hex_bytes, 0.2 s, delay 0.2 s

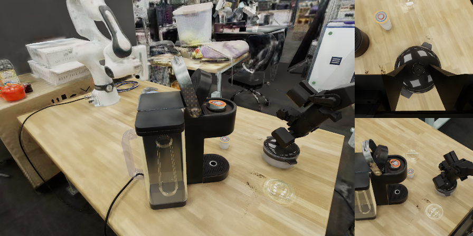R 369 444 564, -24 89 39, 86 0 52, 49. Camera 536, -2 50 86, 100 5 0

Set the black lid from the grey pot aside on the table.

7FA7FD8018057F57F96FA
